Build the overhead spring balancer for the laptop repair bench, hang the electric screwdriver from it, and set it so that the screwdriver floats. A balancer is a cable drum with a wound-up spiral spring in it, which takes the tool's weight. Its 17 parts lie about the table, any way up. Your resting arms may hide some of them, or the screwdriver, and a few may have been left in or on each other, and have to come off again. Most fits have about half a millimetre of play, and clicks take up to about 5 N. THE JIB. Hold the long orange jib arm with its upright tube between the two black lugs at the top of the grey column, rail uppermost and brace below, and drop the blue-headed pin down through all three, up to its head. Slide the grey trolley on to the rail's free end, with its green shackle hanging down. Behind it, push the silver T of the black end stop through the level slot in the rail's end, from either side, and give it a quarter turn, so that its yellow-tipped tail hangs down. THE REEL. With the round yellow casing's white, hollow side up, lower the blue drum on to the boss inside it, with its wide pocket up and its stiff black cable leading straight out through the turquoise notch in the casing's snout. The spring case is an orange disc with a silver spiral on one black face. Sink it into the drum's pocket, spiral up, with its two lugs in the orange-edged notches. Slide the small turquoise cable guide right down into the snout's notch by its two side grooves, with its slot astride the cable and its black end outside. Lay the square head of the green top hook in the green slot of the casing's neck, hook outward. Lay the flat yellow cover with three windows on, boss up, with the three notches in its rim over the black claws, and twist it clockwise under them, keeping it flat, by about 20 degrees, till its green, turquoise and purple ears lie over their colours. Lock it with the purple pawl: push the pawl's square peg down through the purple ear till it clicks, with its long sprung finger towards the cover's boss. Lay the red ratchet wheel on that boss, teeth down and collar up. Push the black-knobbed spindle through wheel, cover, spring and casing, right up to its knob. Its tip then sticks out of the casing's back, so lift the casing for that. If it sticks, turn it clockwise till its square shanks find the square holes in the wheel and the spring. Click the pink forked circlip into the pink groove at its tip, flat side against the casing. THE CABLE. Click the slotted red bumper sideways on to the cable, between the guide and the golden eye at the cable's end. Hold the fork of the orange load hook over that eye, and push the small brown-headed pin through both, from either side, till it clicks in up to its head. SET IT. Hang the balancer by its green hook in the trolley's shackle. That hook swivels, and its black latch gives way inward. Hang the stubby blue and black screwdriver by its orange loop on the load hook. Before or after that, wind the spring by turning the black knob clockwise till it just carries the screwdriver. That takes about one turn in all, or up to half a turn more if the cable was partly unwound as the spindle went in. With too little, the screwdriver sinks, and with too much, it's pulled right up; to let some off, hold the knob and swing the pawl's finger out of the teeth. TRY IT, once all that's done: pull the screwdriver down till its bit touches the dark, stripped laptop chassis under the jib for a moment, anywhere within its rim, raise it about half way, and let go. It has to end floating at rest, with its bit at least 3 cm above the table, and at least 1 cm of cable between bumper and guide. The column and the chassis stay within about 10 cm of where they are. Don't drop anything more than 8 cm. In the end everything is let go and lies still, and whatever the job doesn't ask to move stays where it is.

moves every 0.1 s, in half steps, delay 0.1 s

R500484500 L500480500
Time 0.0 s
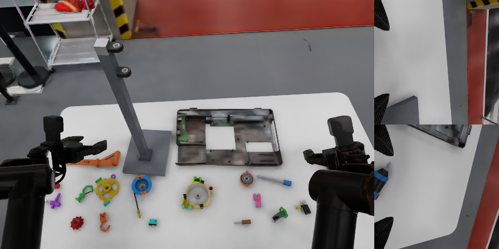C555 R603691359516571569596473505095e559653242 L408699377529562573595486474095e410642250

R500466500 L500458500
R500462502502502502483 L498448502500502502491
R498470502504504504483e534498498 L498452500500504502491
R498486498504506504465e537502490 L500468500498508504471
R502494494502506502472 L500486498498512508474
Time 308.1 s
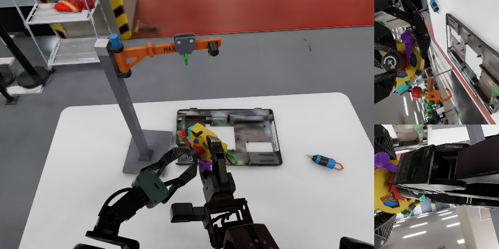C555 R504655346479507598522403511080e587641252 L496652332567524570439465571030e425656208

R496500498 L498504504
R494500498 L498502504
R494500498 L498502504
R494500498 L498502504
R494500498 L498502502
R494500498 L498502502
R494500498 L498502504
R494500498 L498502502
R494500498 L498502502
R494500498 L498502502
R494500498 L498502502530510533490
R496500498 L498502502561520565490
R496502496 L498504502570524577490
R496502496 L498506502570526577490
R496502496 L498506502570526577490
R496502496 L498504502570526577490
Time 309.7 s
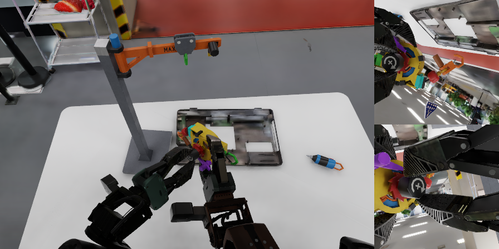C555 R504654346479506598522403511080e587641252 L496651332567523571488409541030e406649215

R496502496 L498504502569526575490
R496502496 L498504502571526575490
R496502496 L498504504570524577490
R496502496 L498504504568524577490e471468531
R494502496 L496504502569524575490
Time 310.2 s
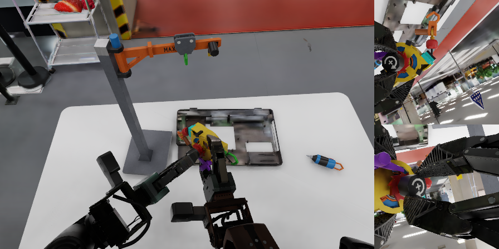C555 R504655346480506598522403511080e587641252 L497651332567523571555421474030e392638225

R494502496 L496502502571524575490
R494502496 L496502502570524577490
R494502498 L498502504570524577490
R496500498 L498502504571524575490
R494500496 L498502502569524575490
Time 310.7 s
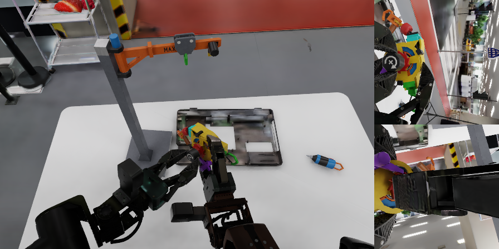C555 R504655346479506598522403511080e587641252 L497652332567523570572504430030e386630232

R494502496 L496502502569524575490
R494502496 L496502502571524575490
R494502496 L498502502571524575490
R494502496 L498502502571524575490
R494500498 L498502502571524575490
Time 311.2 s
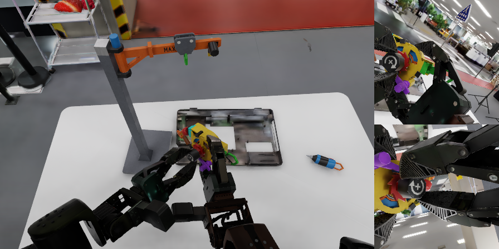C555 R504655346479506598522403511080e587641252 L496652332567524570523584450030e383622238

R494500498 L498502502571524575490
R494500498 L498502502569524573490
R494500498 L498504502569524573490
R494500498 L498504502571524575490
R496500498 L498504502571524575490
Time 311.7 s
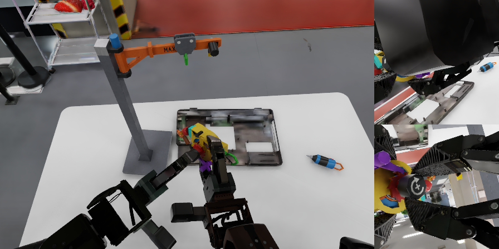C555 R504655346479506598522403511080e587641252 L496651332567524571453587515030e381616243

R494500498 L496504502569524573490
R494500498 L496504504569524573490
R496498498 L496502504569524575490
R496498498 L496502504571524575490
R496496500 L496500504571524573490
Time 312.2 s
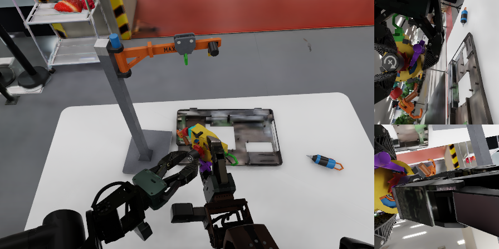C555 R504655346479507598522403512080e587641252 L497652332567524570426511567030e380611247

R496496500 L496500504569524573490
R496496500 L496500504569524575490
R496496500 L496500504571524575490
R496496498 L496500504540512542490
R496496498 L496500504510502510490
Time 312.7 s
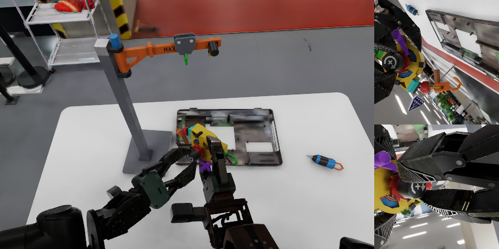C555 R504655346479507598522403512080e587641252 L497652332567524570462430560030e380607250

R496498498 L496502506
R496498500 L496502506
R496498500 L496502506
R496498498 L496502506
R496498498 L496502506
R496498500 L496502506
R496498500 L496502506
R496498498 L496502506
R496498498 L496502504
R496498498 L496502504
R496498498 L496502506
R496498498 L496502506471488471490
R496498498 L496502504445478441490
R496498498 L494502506464486462514
R496498498 L494502506490496492512
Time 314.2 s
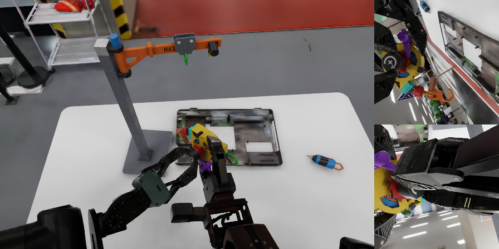C555 R504655346479507598522403511080e587641252 L497652332567524570445453569030e380608249

R496498500 L496500504500498500510
R508500506
R510500506 L502500496
R508498504 L502502496
R506498504 L502502496
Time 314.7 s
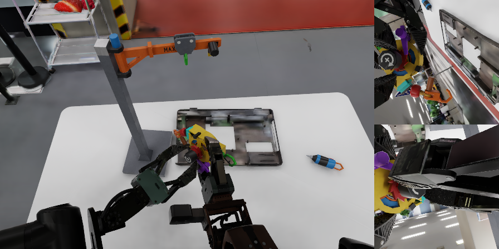C555 R503655345478507597523403512080e586641252 L496652333566524571443455568040e380608248

R502500502 L485496479
L468488462
L464490462
L470492467
R500498498494492494490 L485498481469490469500
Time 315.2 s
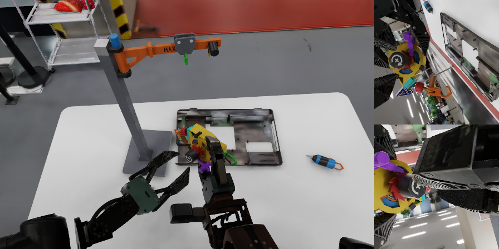C555 R503655345479507597522403512080e588640252 L490650327566524571443455569040e376604242

R502498496490482490490 L496502492441480439500
R504492496491474486490e568448511 L496502502435476431500
R506494494489470481490e574436509 L498502502435476431500
R510490494491470480490 L498506502433476431500
R512490497493470482490 L500504500433476431500
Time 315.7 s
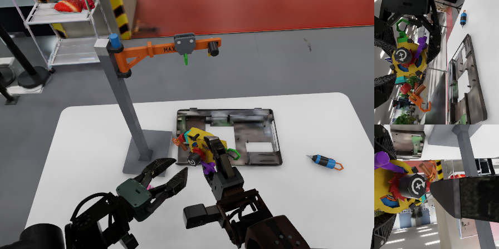C555 R503655344461519590507403524080e600630254 L489649325567524570426529560040e375606238

R510492496495468482490 L500504500433476431500
R514494497495468480490 L502500498435476429500
R516492499499470478490 L502500498435476429500
R518492501501472478490 L502500496433476431500
R516494501503472478490 L502498498433476431500
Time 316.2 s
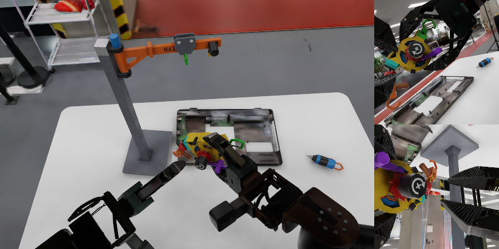C555 R503654341440532573482405527080e614612254 L489650325567524571461592505040e375609237

R516492501505472478490 L502496500435476429500
R516494501507472476490 L500496500435476431500
R514492503509472476490 L502496500435476431500
R514492503511474476490 L488512501456482456495
R514492503511474476490 L472534501475490481495
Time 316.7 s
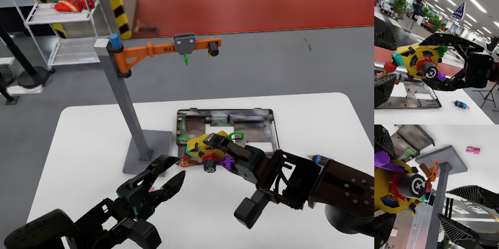C555 R504652338429542556457410513080e618602253 L489650325566524571524582449040e375609235

R512494501511476478490 L458552498476490489492
R512492503513478479490 L454560498473488487494
R508496502507486486490 L468540498482492491500
R508494504507486486490 L468542498482490493500
R504496498511480480490 L462550496476488489500
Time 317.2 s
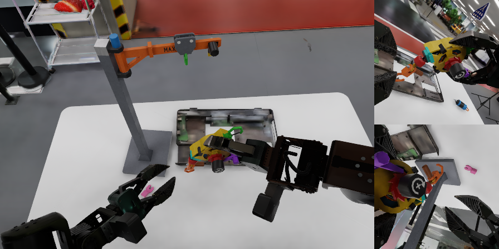C555 R506651337426550545441419494080e619596255 L481661324564531571538567436032e374608232

R504494502509486486490 L468542498482490491500
R504494502507486486490 L466542498482490491500
R504498498509480480490 L462550496477488487500
R502492504507486488490 L466542498482490493500
R502490504507484488490 L468542496482490493500
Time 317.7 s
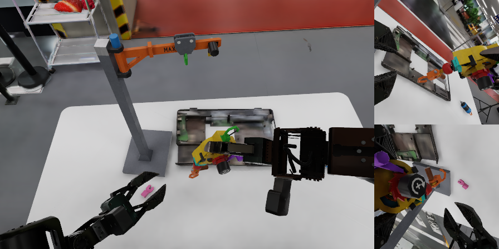C555 R507651336427558537432430477080e617592259 L472672323560538570551550430032e373607229

R504496498509478482490 L462550494477486487500
R500492504507486488490 L466542496482488491500
R500490502507484488490 L468542496482488493500
R502494496507476482490 L462552496478486489500
R500492504507486488490 L470542497484490491500
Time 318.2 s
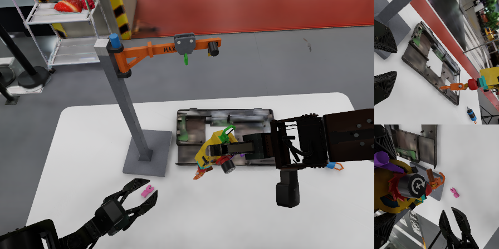C555 R508651334430566528429442460080e614589263 L464682322557544570562532429032e373607228

R500490506507484488490 L470544495482488491500
R502496496505476484490 L464552494477484487500
R498490502504484490490 L470542495484488491500
R498490504504486492490 L474536497486490493500
R500496498503482488490 L474538495484488491500
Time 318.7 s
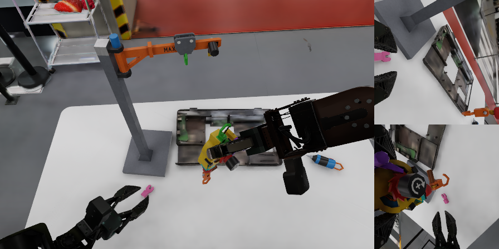C555 R509650334435573520431453445080e609584269 L456693321553550568572516432032e373609227

R498492502502484490490 L472538497486488493500
R496492502502488494490 L484526495490492494500
R500496502500488494490 L486520497490494496500
R498496500500488494490 L486520497492494496500
R496494502500490496490 L488518499494494496500
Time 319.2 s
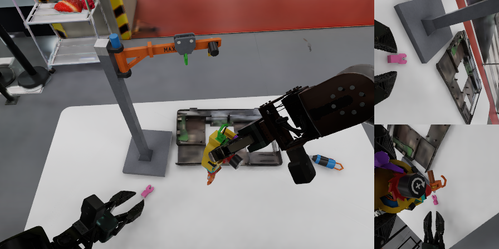C555 R510650333439578512436460434080e604580273 L451700321551554567578505437032e374610227

R498496498500490496490 L490516498494496496500
R500498500500492496490 L492514498494496498500
R498496500500492496490 L492512500494496498500
R498494498500480492490 L496506500
R498494496501470488490 L496502502
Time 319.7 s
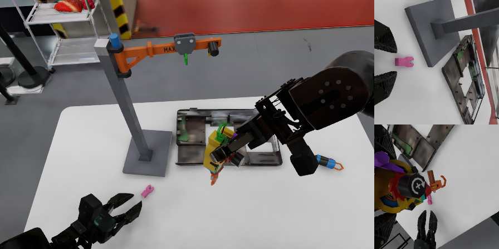C555 R510649332442581505442463428080e601578276 L449703320550556566580500440032e374611227

R496492500500472490490 L498502500
R498494500500474492490
R500498502500486494490
hold
R496498500
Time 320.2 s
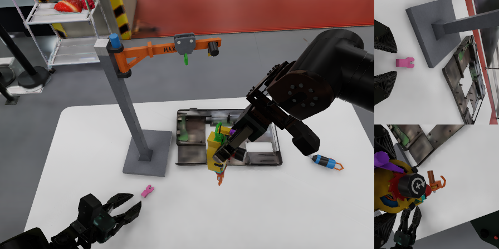C555 R511649332449586495455468417080e593573281 L449703320550556566580500440032e374611227

hold
hold
hold
hold
hold
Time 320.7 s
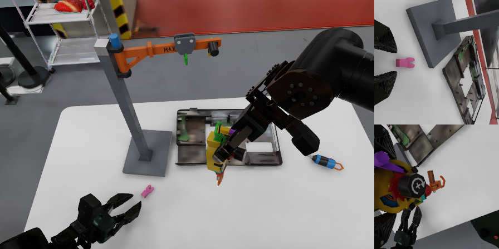C555 R510648332449586494455467417080e593573281 L449704320550556566580499440032e374611227

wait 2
L512508511
L519516519
L515510517
L509506516
L509508516502498502500
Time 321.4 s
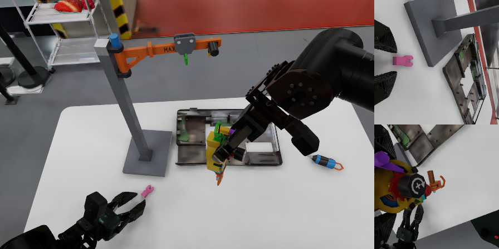C555 R510648332448585494455467417080e593573281 L451706323550556566580499440032e376615228

L511506517
L509506512
L507504514
L504502510
L504502510
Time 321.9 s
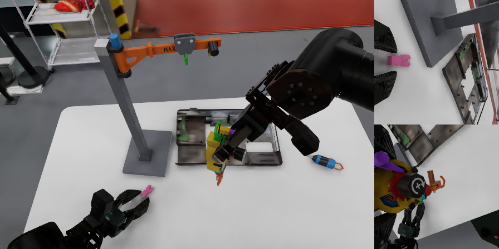C555 R510648332448585494455467417080e593573281 L454708325549556567581499441032e378618230

L506504510
L506502508
L502500506500500500468
L500498504500500500468
L500498502500500500476
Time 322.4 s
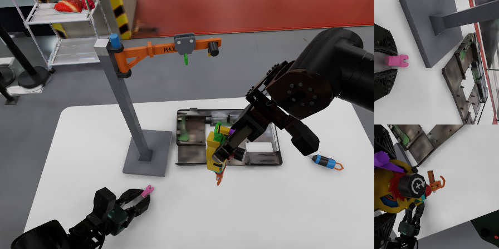C555 R510648332448585494455467417080e593573281 L455709327549556567581499441020e379619230

L500500502500500500485
L500500502500500500485
L500500502500500500485
L500500500
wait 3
L500478500
L500458500
L502438504500500496490
L506432502498498492490
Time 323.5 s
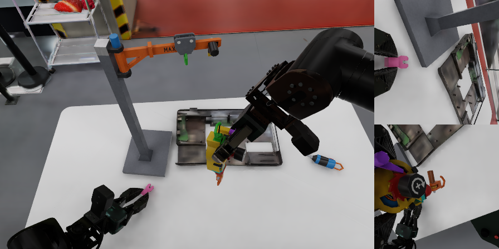C555 R510648332448585494455467417080e593573281 L455704327549556566581498441015e377617230

L516438503493494482490
L524446501489490473490
L528450501485488469490
L530452497484490467490
L530452499484490465490
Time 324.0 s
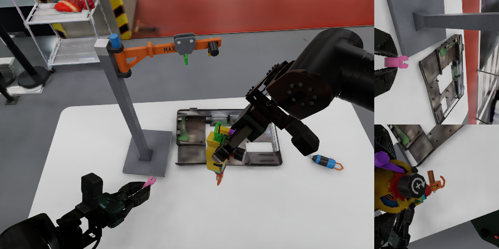C555 R510648332448585494455467417080e593573281 L460690327556552565583475449015e374611229

L528454499482490467490
L528456497481490469490
L530454497482492467490
L530452499480492467490
L528454499479492469490
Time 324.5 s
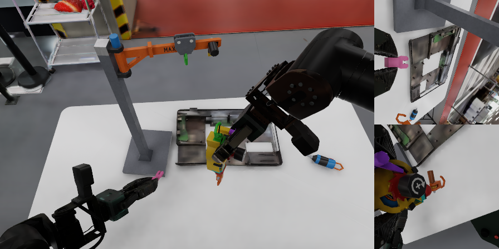C555 R510648332448585494455467417080e593573281 L468678326565545562574443464016e374609229

L528450499479494469490
L528452499479494469490
L528450503479494469490
L530452499477496469490
L530450501477496471490
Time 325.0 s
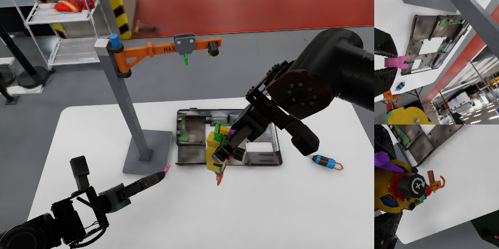C555 R510648332448585494455467417080e593573281 L475667326573537557555418483016e374609230

L530450501475496471490
L532450500475496471490
L530452501475496471490
L532452500475498471490
L530452501475498473490
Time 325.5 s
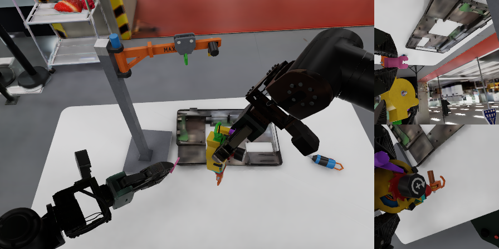C555 R510648332448585494455467417080e593573281 L483655325580529552530405507016e374610232

L528452501473498473490
L528452501473500473490
L534456504475500475490
L538460506477500477490
L536474504487500485490
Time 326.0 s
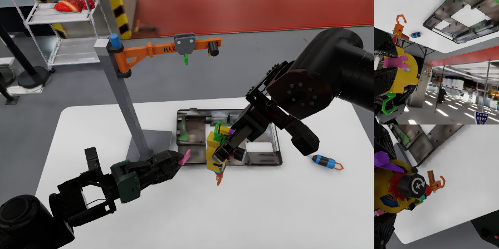C555 R510648332448585494455467417080e593573281 L491644325586521546507405531016e377613235

L526490505
L520496503e514528503
L518498501498500500490e514526501
L516498501
L516498501498500498490
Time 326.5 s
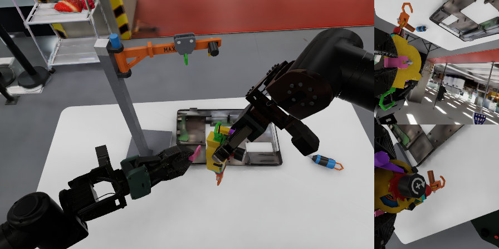C555 R510648332448585494455467417080e593573281 L497641326587520546503406535016e380619236

L516500501
L512500501
L506502500
hold
hold
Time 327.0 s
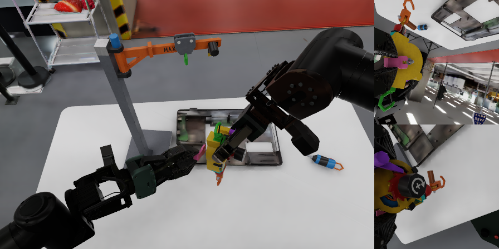C555 R510648332448585494455467417080e593573281 L500641327587519546502407536016e382621237

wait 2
L504500500
L508500500
L512500501500502498490
L514502501
L510504502
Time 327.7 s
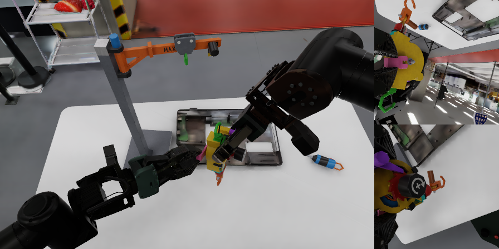C555 R510648332448585494455467417080e593573281 L502641326587519545502407536016e383622238

L508502502
L506502502e510516498
L506500500e510516496
L504500498
hold
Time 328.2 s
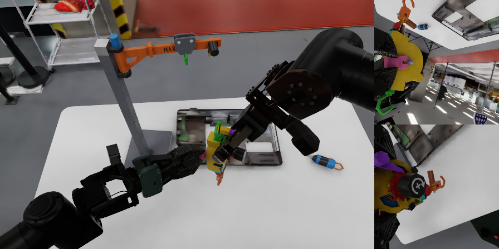C555 R510649332449586494455467417080e593573281 L503642327587519545502407536016e385625238

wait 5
L504500500
L504502502
L506502502
L508502504
L508504504
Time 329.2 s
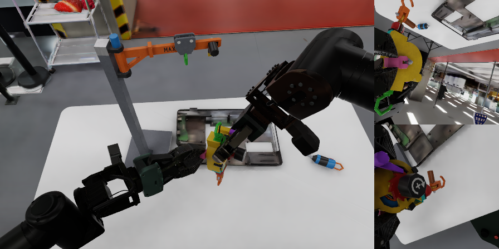C555 R511649332449586494455467417080e593573281 L504642328587519545501407536016e385626239

L508502504
L508502502
L508502502
L508502504e512516501
L506502504e514516501
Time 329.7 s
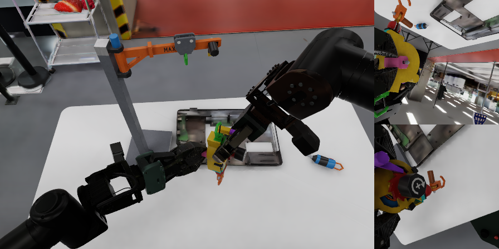C555 R511649332449586495454468417080e593573281 L505643330587519545502407536016e387627240

R496498496 L506502504
R494498496 L506502504
R494498496 L504502504
R494498496 L504500502
R496498498 L502500498
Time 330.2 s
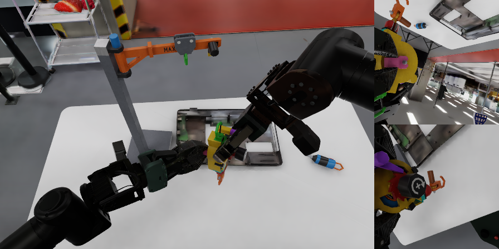C555 R511649332449586495454468417080e593573281 L506644331587519545501407536016e389629240

R496498496 L500498496
R496498496 L500498496
R496498498
R496498498
R496498498
R496498498
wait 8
L502498498498500500515
L502498498498500500515
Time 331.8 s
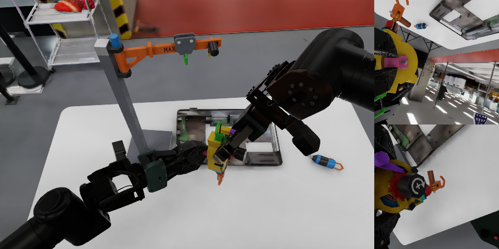C555 R511649332449586495454468417080e593573281 L506643331587519545502407536016e389629240

L502498498500502500512
L502500498500502500506
hold
hold
hold
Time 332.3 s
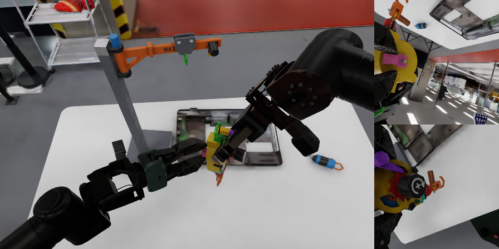C555 R510649331449586494455467417080e593573281 L506643331587519545502407536029e388629240

hold
L496500496
L492500494
L477496485
L463492480
R504504502 L453486486506500504500
R506504500 L448482496510498508500
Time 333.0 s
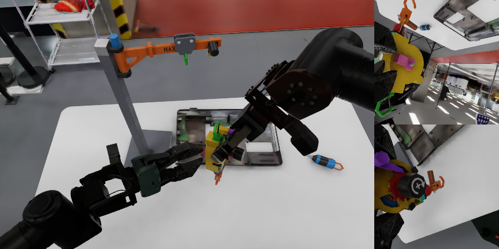C555 R510648332448585495455467417080e593573281 L502642326588519543502407536029e385625237

R506504498 L454472508519500515500e477472485
R504504498 L463468514529502521500e484474495
R493500512500512498490 L465462520533502524500
R483494523502522498490 L465458520533504524500
R467486528502530500490 L463456520533504524500
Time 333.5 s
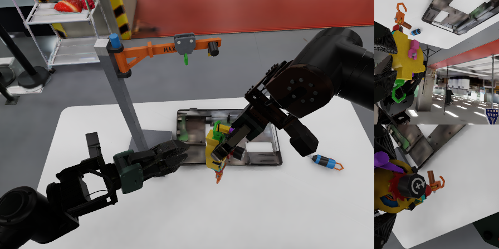C555 R510648334449586499449469420080e592573281 L493635326586523544518403516029e379618235

R462486532502536500490 L463458522533502524500
R460486534502536500490 L465456522533502524500
R460486536502536502490 L467454520533504524500
R460488534504536502490 L465454520533504524500
R462490534504536502490 L465454520533502522500
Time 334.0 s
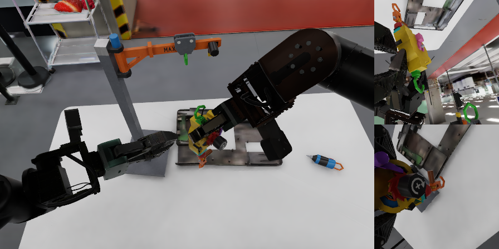C555 R501644344452586519425472440080e588574283 L486626329583529547538408488029e375609236

R461492530504534504490 L467454520533502522500
R461492530504534504490 L467456520533504524500
R463492528504534506490 L471456525535504524500
R461490530504534508490 L475456529535504522500
R461490530506534508490 L481458529533504522500
